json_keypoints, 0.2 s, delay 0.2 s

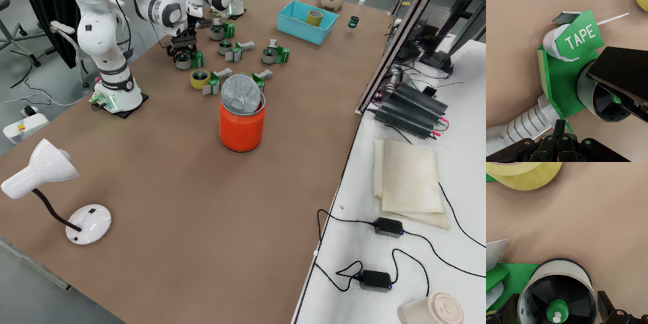R 58 -154 36, 0 0 -100, -63 -78 0, 88. L 22 -73 57, -10 -34 -94, 3 -94 34, 1. Camera 850 -1141 863, -22 54 -81, 89 45 6
{"right": {"points": [58.0, -154.5, 155.7, 92.0, -111.9, 35.9, 24.4, -196.0, 35.4]}, "left": {"points": [33.7, -32.7, 169.2, 21.9, -82.7, 60.3, 21.4, -63.4, 53.4]}}

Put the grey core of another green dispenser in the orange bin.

{"right": {"points": [57.3, -153.9, 155.9, 82.2, -123.4, 36.1, 33.7, -183.5, 35.6]}, "left": {"points": [33.7, -29.9, 164.2, 21.6, -79.8, 55.4, 21.1, -61.0, 48.6]}}
